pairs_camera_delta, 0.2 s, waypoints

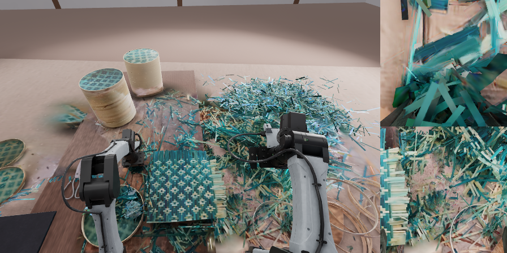R 261 120 639, -2 32 95, 100 0 2, 98. L -284 199 968, -2 49 87, 99 -9 7, 54. Camera 847, -1 -70 -71

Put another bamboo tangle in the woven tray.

R: position x=+0 y=+0 z=+0 grip=+1 | L: position x=+0 y=-15 z=-15 rotation rx=+0.2 ry=+0.0 rz=+0.0 grip=-6
